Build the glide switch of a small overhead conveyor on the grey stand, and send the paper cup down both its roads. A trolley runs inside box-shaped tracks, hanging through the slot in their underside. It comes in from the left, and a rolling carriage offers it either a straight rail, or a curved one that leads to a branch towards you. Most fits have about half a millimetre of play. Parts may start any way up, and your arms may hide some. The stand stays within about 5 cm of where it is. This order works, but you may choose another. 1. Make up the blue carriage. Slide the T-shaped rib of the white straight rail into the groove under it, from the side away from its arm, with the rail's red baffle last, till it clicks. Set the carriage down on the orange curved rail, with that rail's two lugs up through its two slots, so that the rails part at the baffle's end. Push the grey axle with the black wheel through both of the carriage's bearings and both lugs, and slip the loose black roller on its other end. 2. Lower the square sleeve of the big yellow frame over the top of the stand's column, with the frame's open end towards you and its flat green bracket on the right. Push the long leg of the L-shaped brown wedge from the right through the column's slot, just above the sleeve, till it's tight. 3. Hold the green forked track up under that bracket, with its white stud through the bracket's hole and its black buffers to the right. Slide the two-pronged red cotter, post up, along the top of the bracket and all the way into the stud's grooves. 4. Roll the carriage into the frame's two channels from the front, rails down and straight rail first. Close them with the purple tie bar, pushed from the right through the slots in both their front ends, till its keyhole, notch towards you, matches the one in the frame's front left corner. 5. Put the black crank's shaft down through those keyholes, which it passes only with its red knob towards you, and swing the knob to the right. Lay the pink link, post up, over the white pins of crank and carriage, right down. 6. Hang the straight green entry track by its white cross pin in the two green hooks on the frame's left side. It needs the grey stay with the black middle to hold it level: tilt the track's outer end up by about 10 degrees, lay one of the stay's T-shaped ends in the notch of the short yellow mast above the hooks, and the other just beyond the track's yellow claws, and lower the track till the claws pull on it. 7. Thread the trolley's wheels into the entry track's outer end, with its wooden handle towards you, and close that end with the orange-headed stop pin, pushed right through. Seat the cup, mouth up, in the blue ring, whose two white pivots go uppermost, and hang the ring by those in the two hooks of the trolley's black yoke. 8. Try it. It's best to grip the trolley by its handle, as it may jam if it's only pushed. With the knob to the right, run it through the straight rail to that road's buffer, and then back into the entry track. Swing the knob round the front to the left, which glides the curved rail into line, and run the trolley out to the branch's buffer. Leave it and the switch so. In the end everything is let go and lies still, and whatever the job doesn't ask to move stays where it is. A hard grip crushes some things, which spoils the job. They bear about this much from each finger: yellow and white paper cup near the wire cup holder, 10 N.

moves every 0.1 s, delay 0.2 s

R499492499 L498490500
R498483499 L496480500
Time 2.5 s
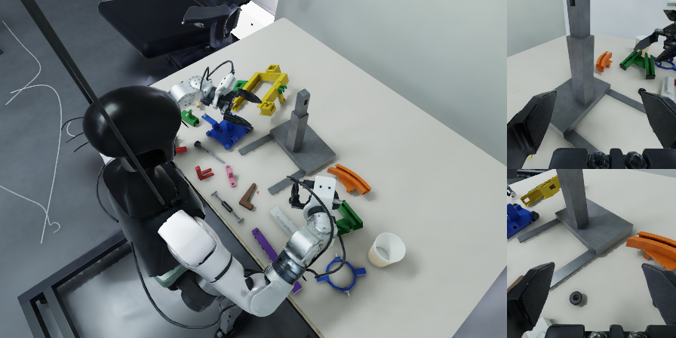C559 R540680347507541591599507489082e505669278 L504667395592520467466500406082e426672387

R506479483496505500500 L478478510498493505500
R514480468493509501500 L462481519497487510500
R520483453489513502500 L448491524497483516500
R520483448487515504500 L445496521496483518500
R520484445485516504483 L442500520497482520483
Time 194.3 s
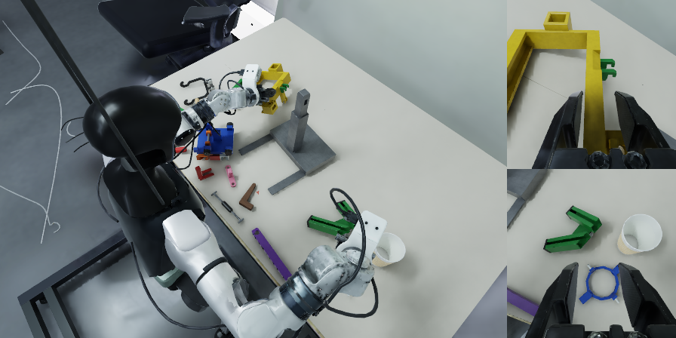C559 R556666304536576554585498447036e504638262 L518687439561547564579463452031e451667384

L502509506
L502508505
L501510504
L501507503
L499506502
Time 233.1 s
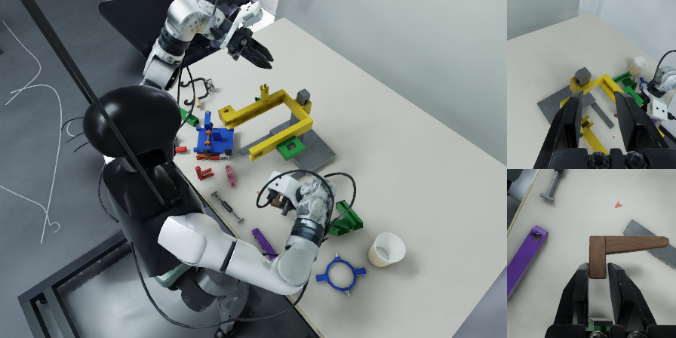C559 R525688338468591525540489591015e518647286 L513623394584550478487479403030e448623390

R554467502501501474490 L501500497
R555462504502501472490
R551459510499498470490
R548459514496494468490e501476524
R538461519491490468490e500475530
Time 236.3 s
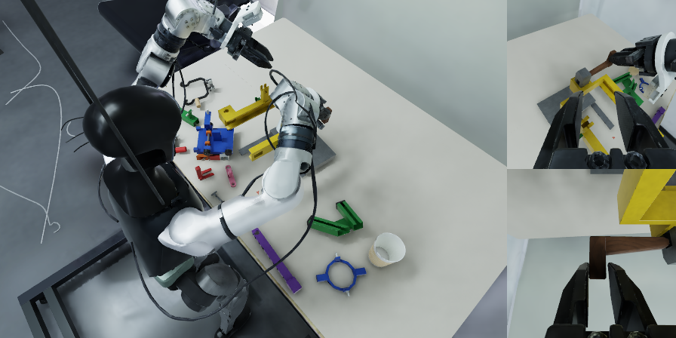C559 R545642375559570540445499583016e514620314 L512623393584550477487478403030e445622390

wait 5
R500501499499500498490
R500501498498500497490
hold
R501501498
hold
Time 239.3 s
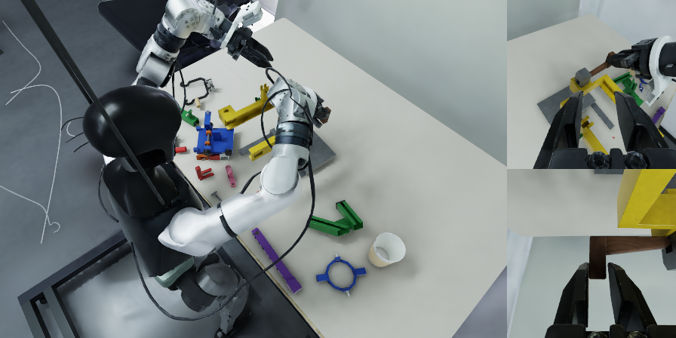C559 R544643376561570537446503584016e513620316 L512623393584550477487478403030e445622390

hold
R499500500
R500500499
R500499498501500499490
R500498498503500499490
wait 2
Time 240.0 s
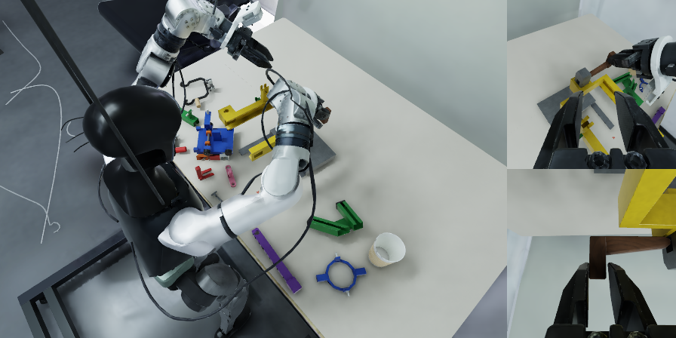C559 R544643375562569538446502584016e513620315 L512623393584550477487478403030e445622390

R499498501
hold
hold
hold
hold
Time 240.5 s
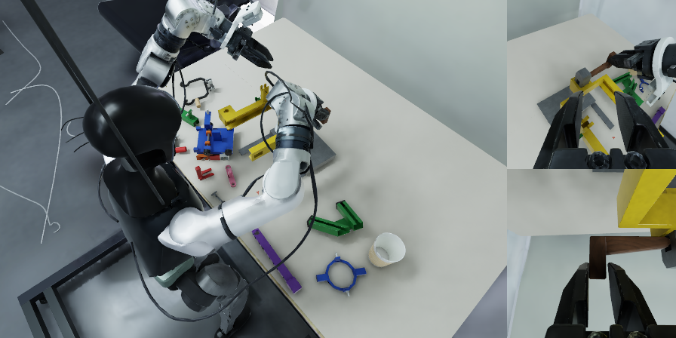C559 R544642375562569539446501584016e514621314 L512623393584550477487478403030e445622390

hold
R502499499
R503499498500500499490
R502499498
hold
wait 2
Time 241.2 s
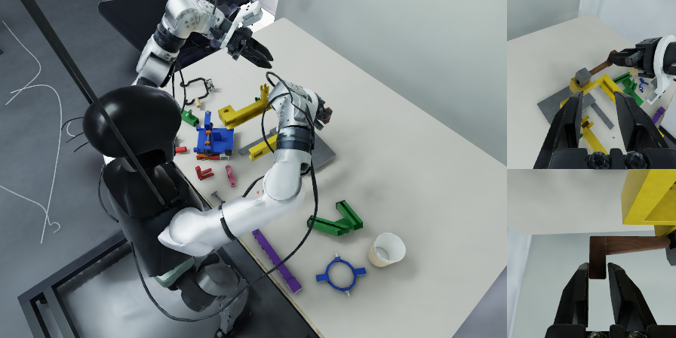C559 R545642375562568539446502584016e514621314 L512623393584550477487478403030e445622390

hold
R500501501
R499501502
R498501503
R498501503
R498501503
R499501503
R498500504
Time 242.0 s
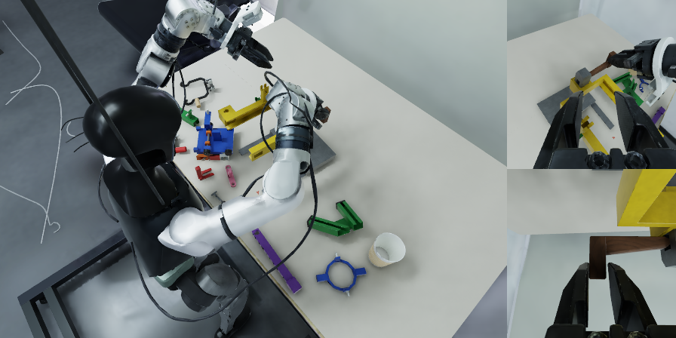C559 R544642376562568539446501584016e514621315 L512623393584550477487478403030e445622390

R498500504
R498500504
R497499504
R496499506
R496499507
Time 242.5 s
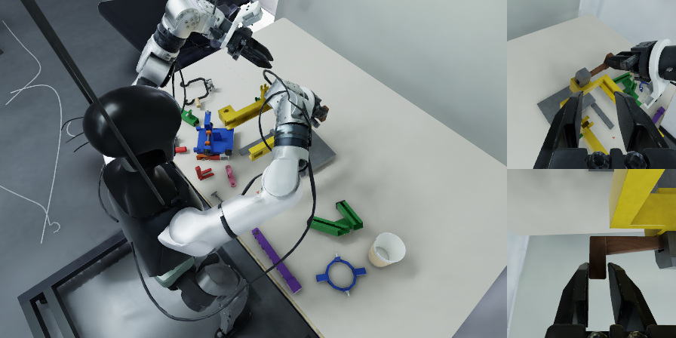C559 R543643377562568539445501584016e513621316 L512623393584550477487478403030e445622390

R495499508e494494506
R496499507e494493505
R497499506
R497501506
R497500506
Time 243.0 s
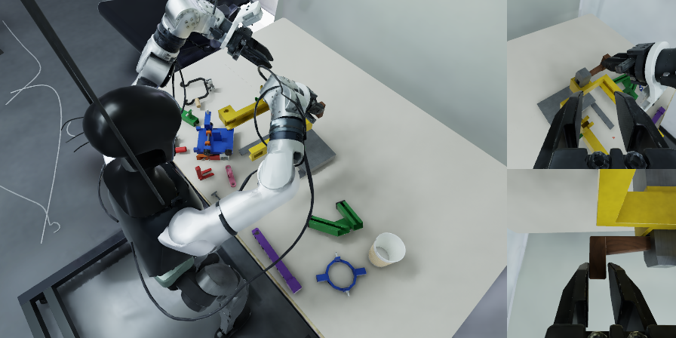C559 R541642380563568539445502584016e512619319 L512623393584550477487478403030e445622390

R496500507
R496499507
R497499506
R500500500500500500490
hold
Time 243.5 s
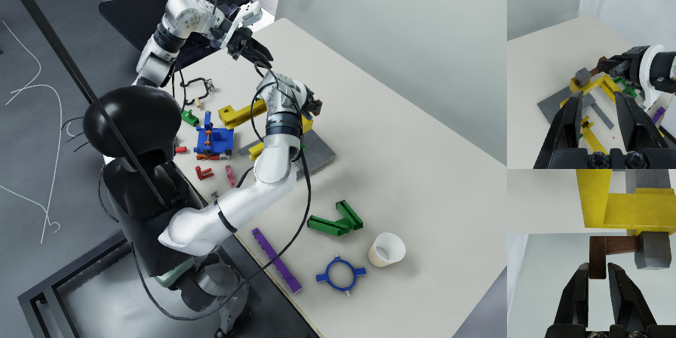C559 R540643382563568537446504584016e510619321 L512623393584550477487478403030e445622390

hold
hold
hold
R500500500499501500514
R500500500499501500512
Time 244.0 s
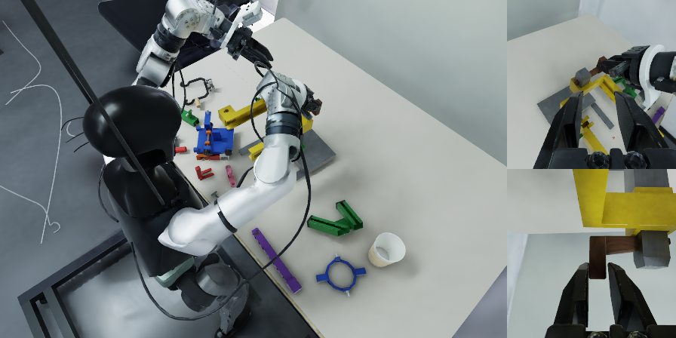C559 R540643382563568538446503584016e510619321 L512623393584550477487478403030e445622390

R500500500499500500509
hold
hold
hold
hold
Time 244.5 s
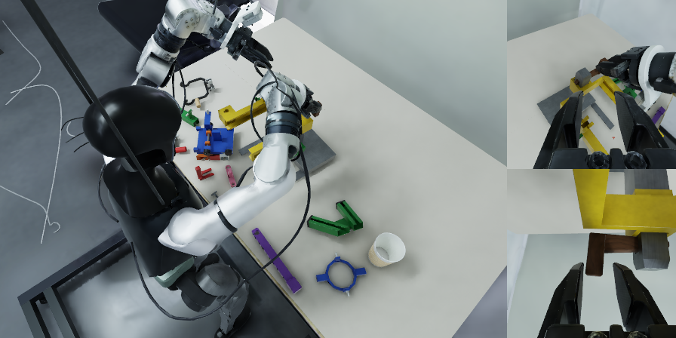C559 R540643382563568538446503584026e510619321 L512623393584550477487478403030e445622390

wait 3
R496496499
R493492496501500500500
R487487493
R484483491
R495480495504492497500
R510480497505485494500
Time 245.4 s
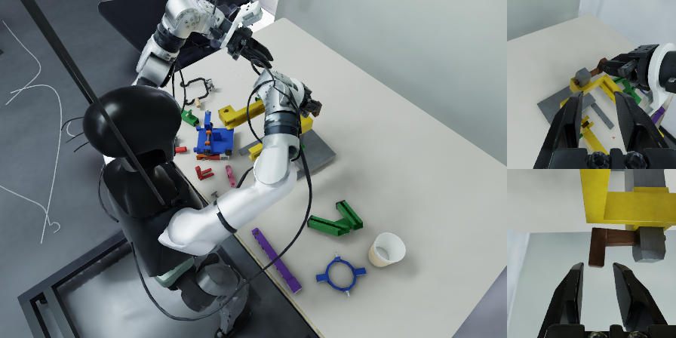C559 R537639380563567538446503584026e511617318 L512623393584550477487478403030e445622390

R519486496503484493500
R518492495501486494500
R517498492499490496474
R515501491498492497474
R513505489497493499487
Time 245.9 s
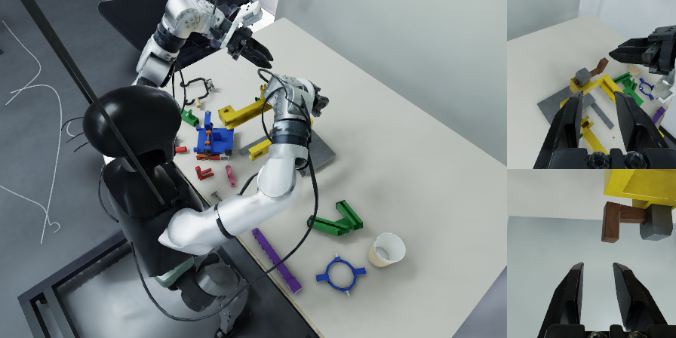C559 R543633377559562552432504573014e512616312 L512623393584550477487478403030e445622390

R514507487496495499500
R508513492497495501500
R504517498498495503500
R499517503500494503500
R497515505501494503500
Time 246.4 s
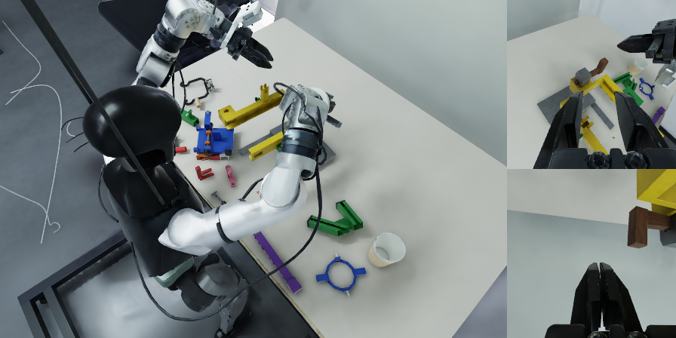C559 R547636374554564555426505567000e514616309 L512623393584550477487478403030e445622390

R497513505501495503500
R496511505502496503500
R496511505502496503500
R495512505502495503500
R496511505503495503500
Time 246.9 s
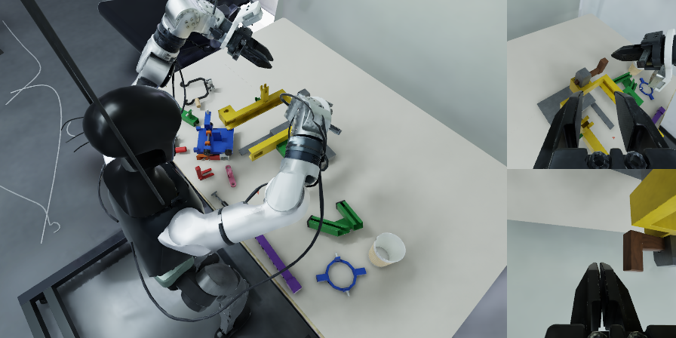C559 R546643375546566559421501561000e515619308 L512623393584550477487478403030e445622390

R496511505503495503500
R495510505503495503500
R494509505503495503500
R495505505502496502500
R495502506502498501500
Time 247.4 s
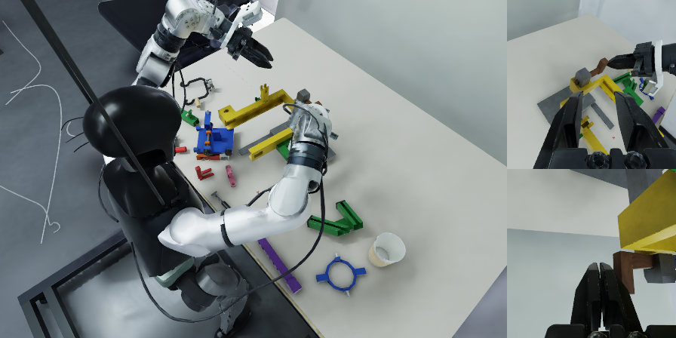C559 R544648376539567564417495556000e516622307 L512623393584550477487478403030e445622390

R496500506
R497499505
R497500504
R498500502
R499499502
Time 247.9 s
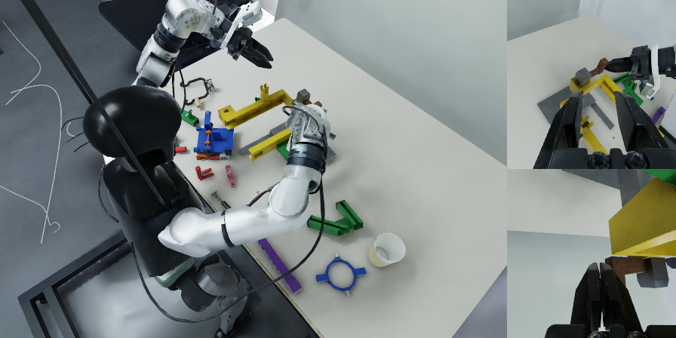C559 R543649378537566565416494554000e517622307 L512623393584550477487478403030e445622390

R499499501
hold
hold
R498500502
R497499504500499500500
R496499506
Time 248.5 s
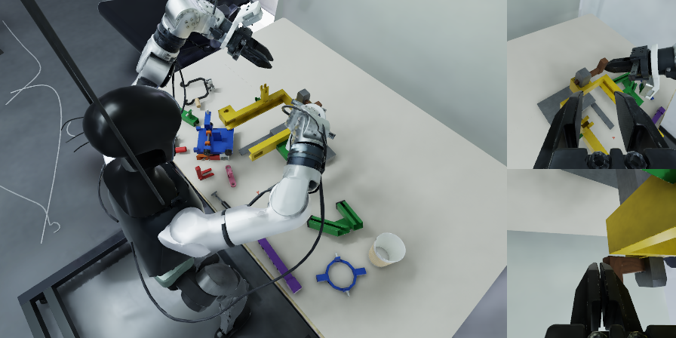C559 R543649379537566566416493554000e517622308 L512623393584550477487478403030e445622390

R496498507498499500500
R496497507
R497498506497500499500
R499500503
R498499504497500499500
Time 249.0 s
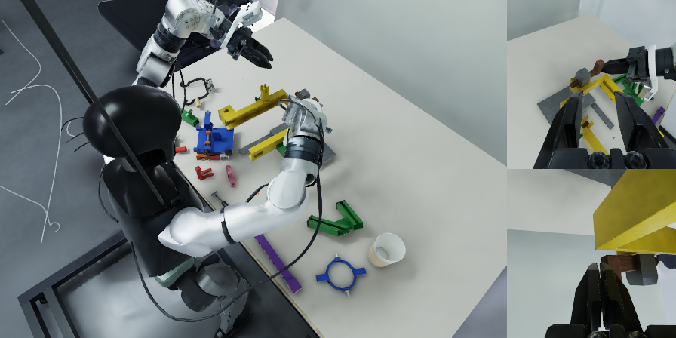C559 R541648382537567565416495554000e516622311 L512623393584550477487478403030e445622390

R495499506497499499500
R494498508497498499500
R492498510498497499500
R493497508
R492497508
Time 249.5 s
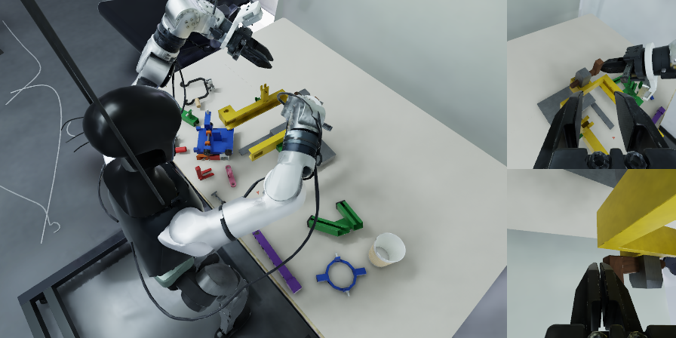C559 R542648382540569560417500556000e514621313 L512623393584550477487478403030e445622390

R492497507502497501500
R492497507502497501500
R492497507502497501500
R492497507502497501500
R492497507502497501500
R492497507502497501500
R492497507502497501500
R497499502501498501500
R501500496500499501500
R501500493
R501500490
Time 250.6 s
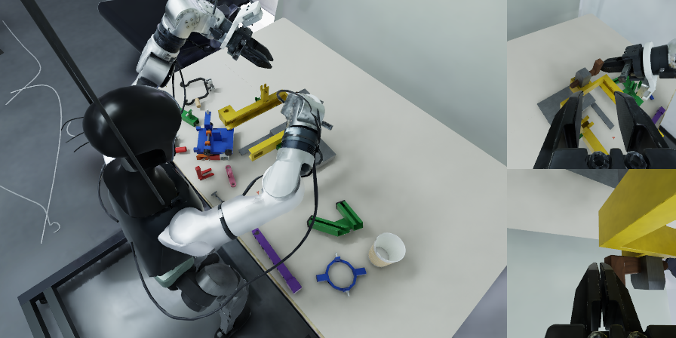C559 R542648382540570560417500556000e514620314 L512623393584550477487478403030e445622390

R501499487
R499498487
R498496488
R498496488501499500500
R495495493503498501500
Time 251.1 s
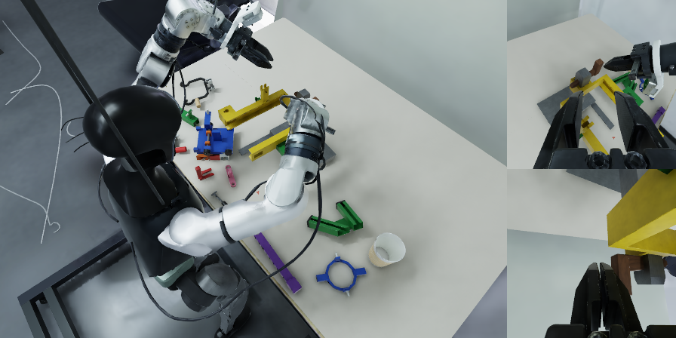C559 R542647377538570560416499555000e515620309 L512623393584550477487478403030e445622390

R494492497505499502500
R493492501505499503500
R494491501506499503500
R495491500506499503539
R495491500507499503539
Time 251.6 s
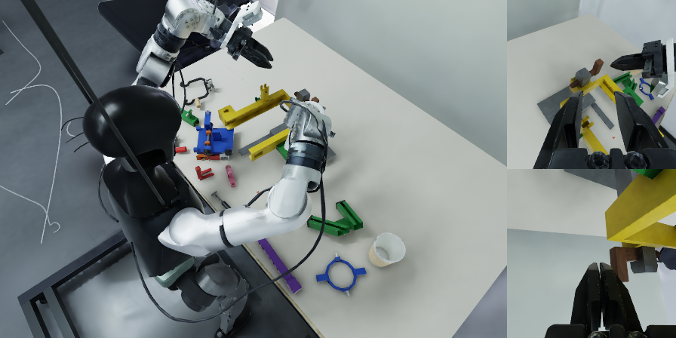C559 R541643375536567565416493553000e516620305 L512623393584550477487478403030e445622390

R495490500507499502529
R496490499507499502509
R494490500506498502500
R493491501506498503500
R489494503505496504500
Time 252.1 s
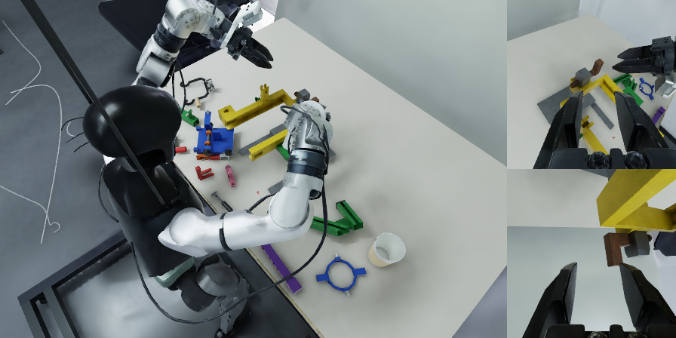C559 R539639375534561571416486552038e517620302 L512623393584550477487478403030e445622390

R488497504505496505500
R480498507505493508500
R475498509506491510500
R460493512510485517500
R447490513513480522500
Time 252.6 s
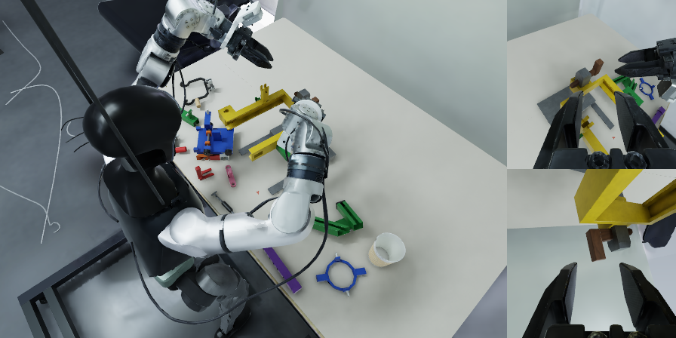C559 R533638377523558578414475545038e517621300 L512623393584550477487478403030e445622390

R440481509516477526500
R437474505518476527500
R441466497519477528500
R444463491519477528500
R451456482520478529500
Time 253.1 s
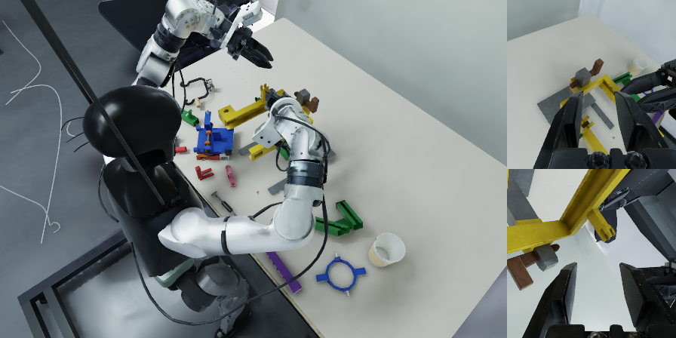C559 R510632380478540589422438509038e518625298 L512623393584550477487478403030e445622390

R455453477520478529500
R463449468521478529500
R469447463521478529500e501514487
R479447455521479529500e500514484
R483446450522479528500
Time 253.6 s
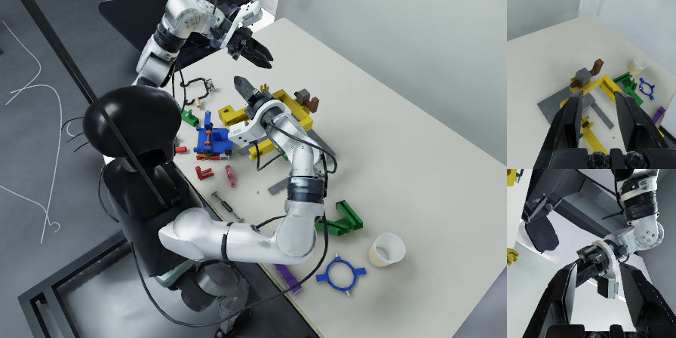C559 R493613370444497583459414469038e519629292 L512623393584550477487478403030e445622390

R491450448522479528500
R495454448521478529500
R508461456518482529500
R518464462516486528500
R537477486509503524500
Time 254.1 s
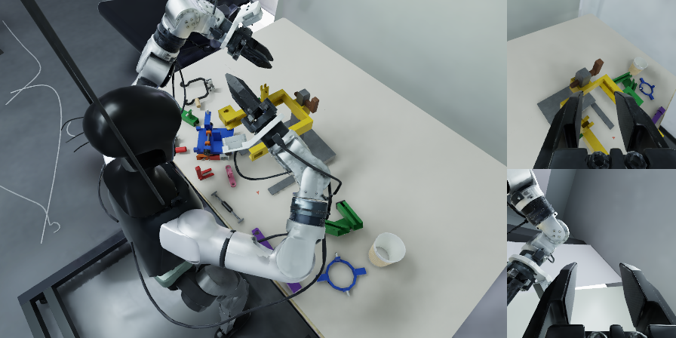C559 R491593351436448557509422438038e518634286 L512623393584550477487478403030e445622390

R554489507503518520500
R559508523495527515500
R556522529491527512500
R552536531486527509500
R547543529484525507500
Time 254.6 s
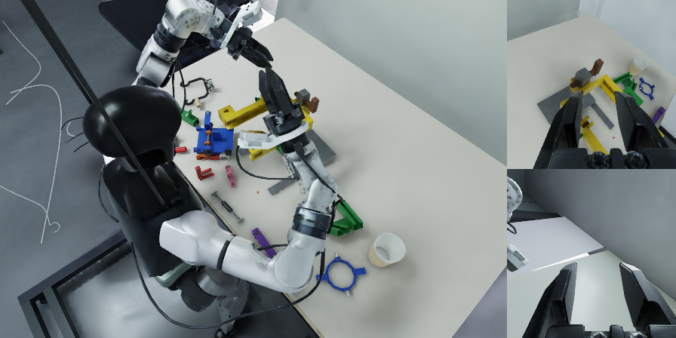C559 R511591353466432565515428432038e517636283 L512623393584550477487478403030e445622390

R540548529480525502500e499509496
R535550530477525498500e500507499
R520530519485516497500
R508511507494508498500
R501504502
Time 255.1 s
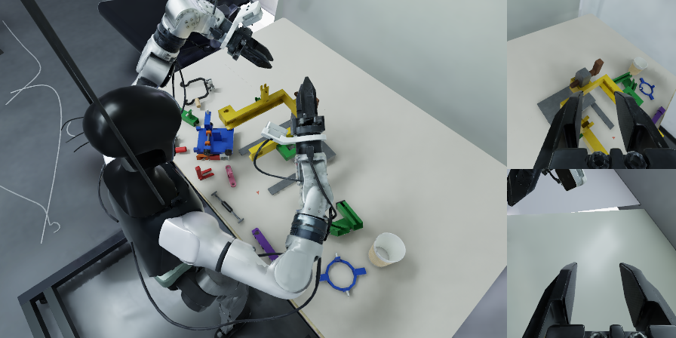C559 R527609365496452588496412452038e517638281 L512623393584550477487478403030e445622390

R499502501
R499502500
R499502500
hold
hold
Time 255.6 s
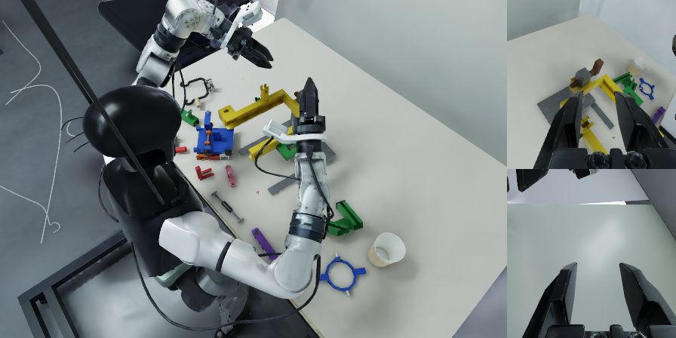C559 R528610365498453588495412453038e517638281 L512623393584550477487478403030e445622390

R510517507490509496500
R521533515481518492500
R532542514475527489500
R536541509476529488500
R538536499477531486500
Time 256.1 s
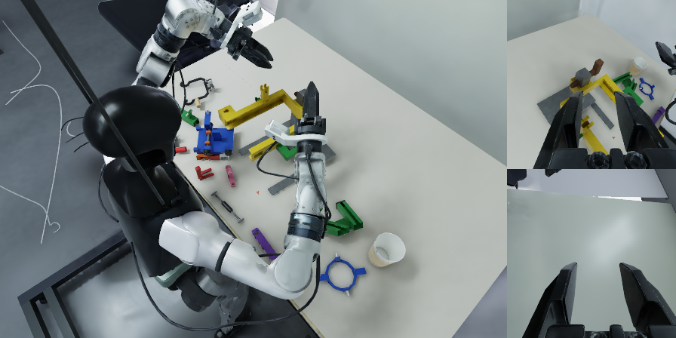C559 R533619369510469595483406471038e517638281 L512623393584550477487478403030e445622390

R539529492480532485500
R538520483483533483500
R537511476486534482500
R531498468490534480500
R526489461494534478500
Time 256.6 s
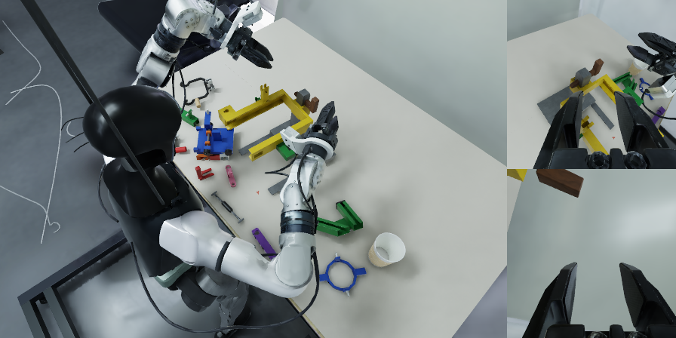C559 R549632365550493586459410516038e517637282 L512623393584550477487478403030e445622390

R513476454501532476500
R503467449506531474500
R485467462513520480500
R472472476517509487500
R461485509516492500500
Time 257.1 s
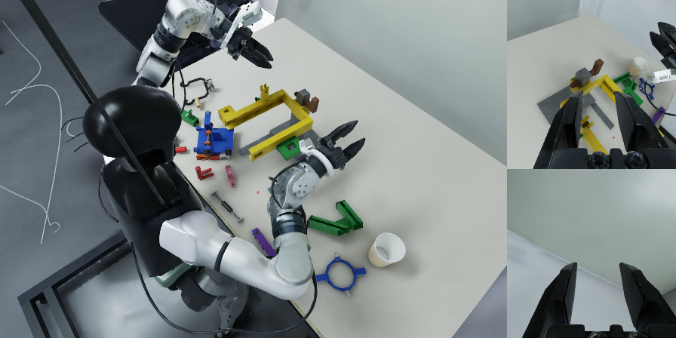C559 R556625347579473555447426541038e517637283 L512623393584550477487478403030e445622390

R456495533513481508500
R452502546508476512500e508517531
R450500544505476511500e506516533
R446496540503476507500
R445496536501476506500
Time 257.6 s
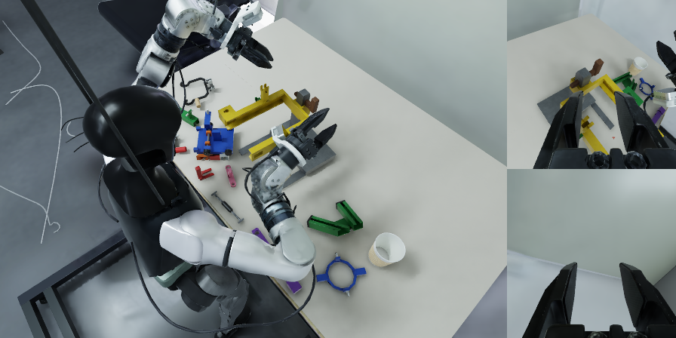C559 R537624359569472567450415515038e520642293 L512623393584550477487478403030e445622390

R441496532500476505500
R438498530498476504500
R437500524496476503500
R435502521495476501500
R434505516494476499500
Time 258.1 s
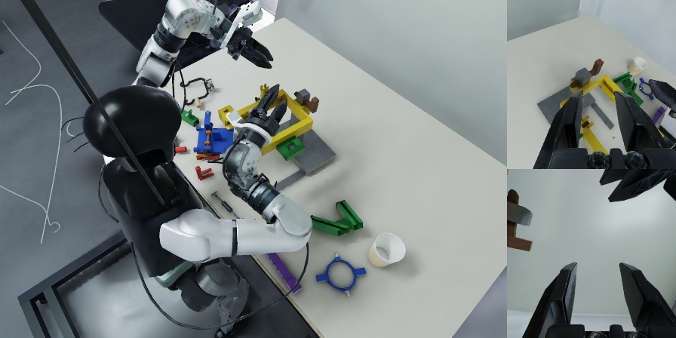C559 R511622374542477588456410498038e519645307 L512623393584550477487478403030e445622390

R433508513492477498500e489504531
R439518517490480493500e488507528
R445525523489483490500
R452533526488485487500
R452541527486485487500
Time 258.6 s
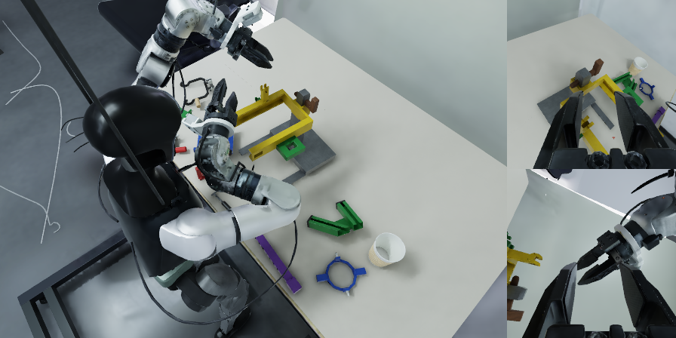C559 R483627381509488599453412494038e515646320 L512623393584550477487478403030e445622390

R454546520483484481500
R455549514482483476500
R455553506481481473500
R454555501480479474500
R464557497480480472500
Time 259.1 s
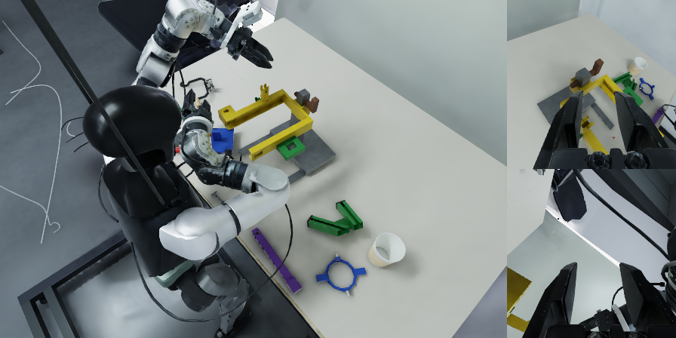C559 R464646390485514598431428500038e510644328 L512623393584550477487478403030e445622390

R473558495481481471500
R490557494481484469500e494488507
R501557493481486468500
R517553493481489467500
R526549494481491468500
